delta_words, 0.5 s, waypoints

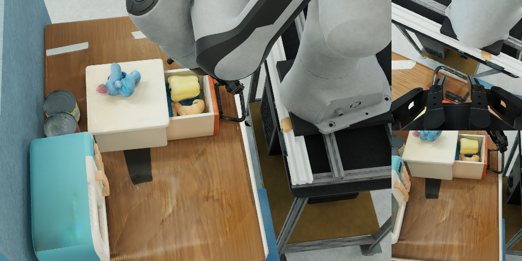R 66 921 584, 42 90 13, 51 -12 -85, 33. Camera 1039, 0 89 46, 100 0 0

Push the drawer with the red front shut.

R right 27 down 34 away 6 tipaway 5 cw 13 tipright 4 close 1
